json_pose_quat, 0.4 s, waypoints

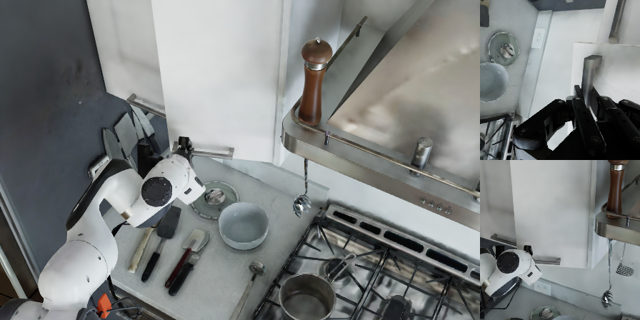R 568 177 532, 76 39 -53, 46 26 85, 16. Camera -258 -607 1753, 54 40 -74, 59 -80 0
{"arm": {"position": [0.568, 0.177, 0.532], "rotation": [0.257, 0.449, 0.750, 0.412], "gripper": 0.016}}

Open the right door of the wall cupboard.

{"arm": {"position": [0.511, 0.116, 0.533], "rotation": [0.272, 0.359, 0.788, 0.419], "gripper": 0.000}}
